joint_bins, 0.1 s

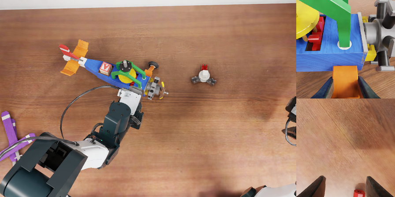R joints -51 96 64 -62 -28 -102, 231 -403 100, 31 37 -88, 77 -64 1, 45. L joints -32 98 24 43 -7 -3, 341 57 62, 79 -35 -51, -41 -91 -1, 26. Camera 24 20 904, 36 0 -93, -3 -100 -1

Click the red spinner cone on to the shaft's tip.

124 131 132 126 131 125 124 128 128 128 128 128 128 0
